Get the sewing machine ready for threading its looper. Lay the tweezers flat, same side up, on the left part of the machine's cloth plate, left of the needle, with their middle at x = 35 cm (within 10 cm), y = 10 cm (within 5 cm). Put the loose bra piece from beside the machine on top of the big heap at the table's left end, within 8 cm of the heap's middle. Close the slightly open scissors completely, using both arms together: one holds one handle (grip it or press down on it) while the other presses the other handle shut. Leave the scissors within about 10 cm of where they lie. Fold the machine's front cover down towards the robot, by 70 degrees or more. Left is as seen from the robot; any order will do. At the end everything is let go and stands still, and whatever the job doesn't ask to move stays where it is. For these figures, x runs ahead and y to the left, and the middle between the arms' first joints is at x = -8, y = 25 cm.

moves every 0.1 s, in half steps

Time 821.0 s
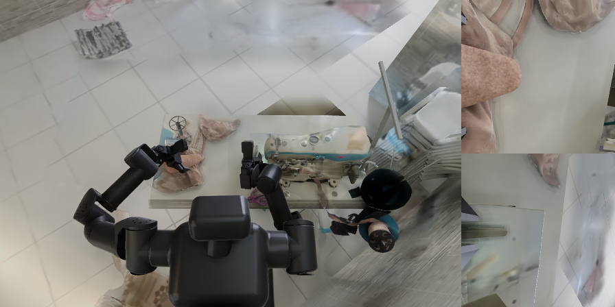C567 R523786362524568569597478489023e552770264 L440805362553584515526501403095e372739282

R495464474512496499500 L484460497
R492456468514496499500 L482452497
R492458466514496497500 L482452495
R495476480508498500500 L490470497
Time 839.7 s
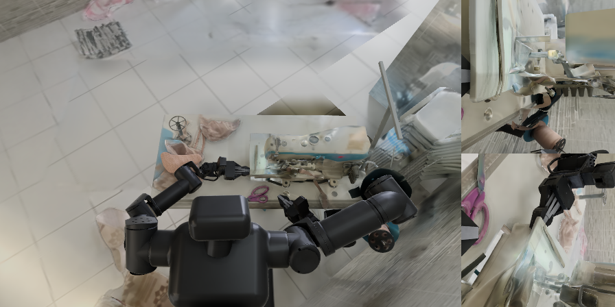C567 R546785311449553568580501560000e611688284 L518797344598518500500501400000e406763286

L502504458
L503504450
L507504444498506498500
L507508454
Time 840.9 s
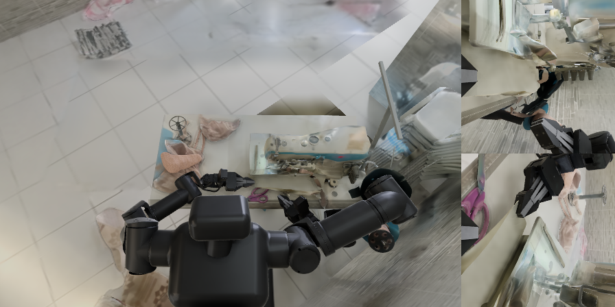C567 R546785311449553568580501560000e611688284 L520799330599517498498501400000e403764279

L499512484
L499510490
L498508494
L498506498
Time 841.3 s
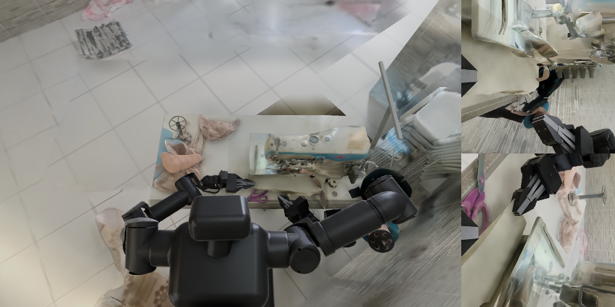C567 R546785311449553568580501560000e611688284 L520799329599517498498501400000e403764279

L498506498
L498506498
L498506498
L498506498
L498504498
hold
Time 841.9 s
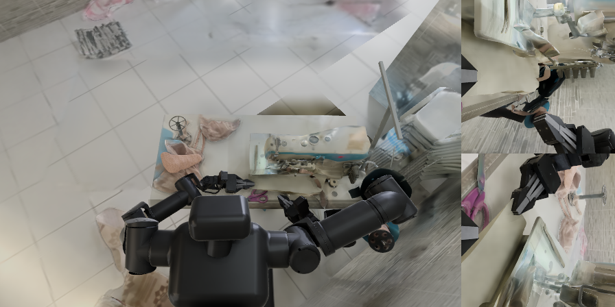C567 R546785311449553568580501560000e611688284 L520800328599517498498501400000e402764278

hold
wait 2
R500500500500500500540 L474486495500500502540
R500500500500500500540 L448474493500500502540
R500500500500500500540 L444470495500500500540
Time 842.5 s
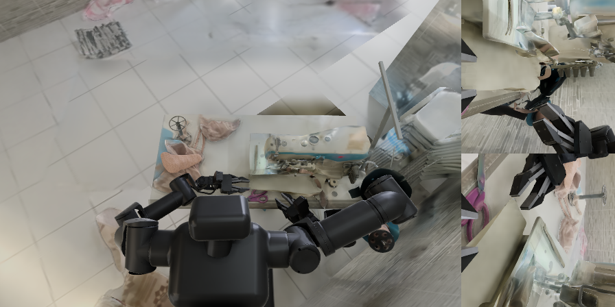C567 R546785311449553568580501560035e611688284 L513797327598519498498500400035e396762277

R500500500500500500540 L450460495500500498540
R500500500500500500540 L450454495500500498540
R500500500500500500540 L452454497500500498540
R500500500500500500536 L472470498500502500536
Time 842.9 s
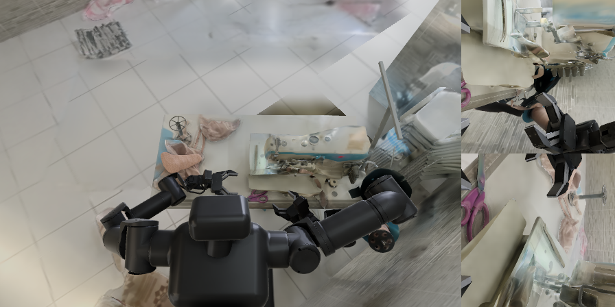C567 R546785311449553568580501560089e611688284 L503790327598518498498500400089e386756275

R500500500500500500523 L478476497502502500523
R500500500500500500510 L478472499502500498511
L478472501
L484476499
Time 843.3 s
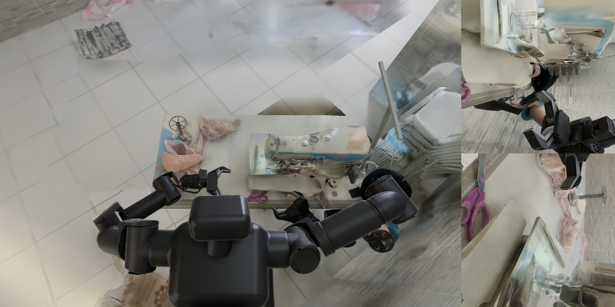C567 R546785311449553568580501560106e611688284 L498786326598518498498500400106e382753274

L486482501
L488484501
L492486500
L494488498
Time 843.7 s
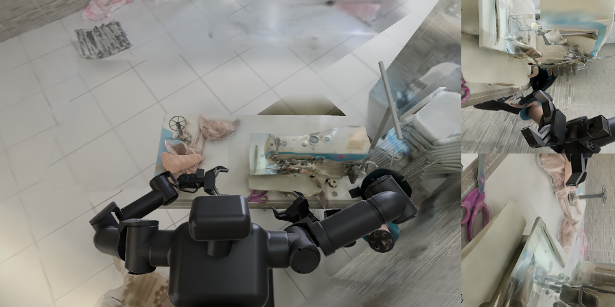C567 R546785311449553568580501560106e611688284 L496783326598518498498501400106e379751273

L494488498
L492488500
L492490500
L496492500
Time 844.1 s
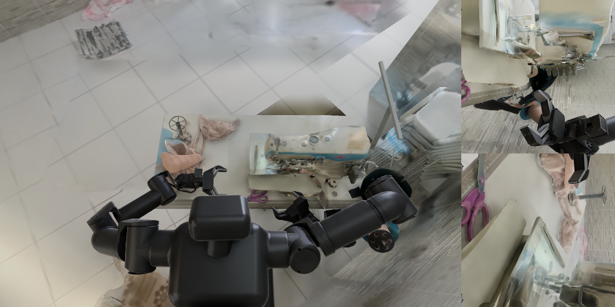C567 R546785311449553568580501560106e611688284 L495782326598518499498500400106e378750273

L500492500
L500492500
L500494500
L500496500
L500496500
L500496500
L500496500
hold
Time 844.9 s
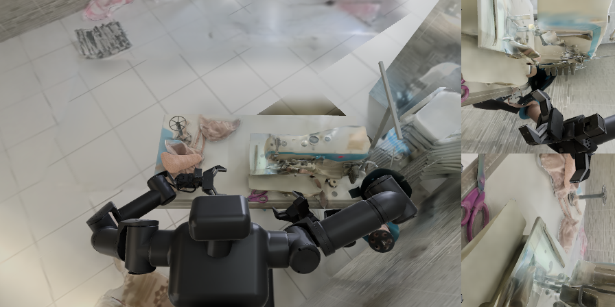C567 R546785311449553568580501560106e611688284 L495781326598518498498500400106e378750273

hold
hold
hold
hold
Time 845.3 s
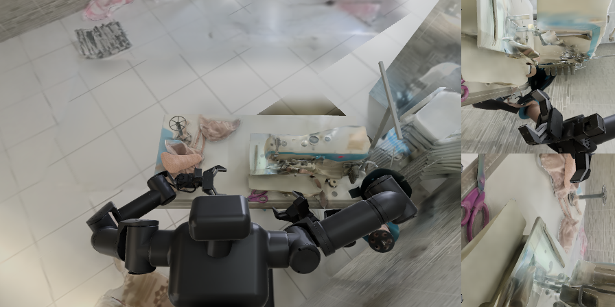C567 R546785311449553568580501560106e611688284 L495781326598518498498501400106e378750273

hold
hold
hold
hold
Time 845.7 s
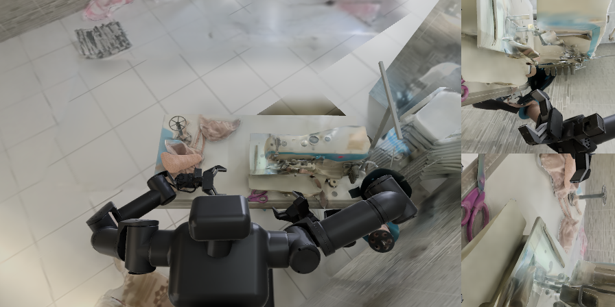C567 R546785311449553568580501560106e611688284 L495781326598518498498501400106e378750273

hold
hold
hold
hold
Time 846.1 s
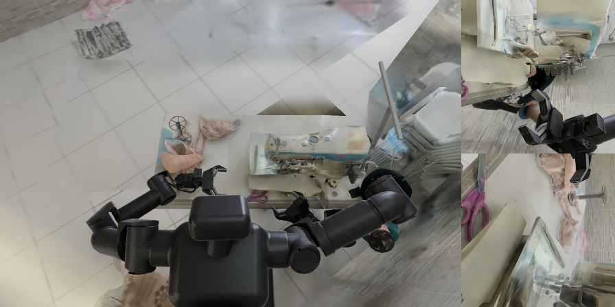C567 R546785311449553568580501560106e611688284 L494781326598518498498501400106e378750273

done
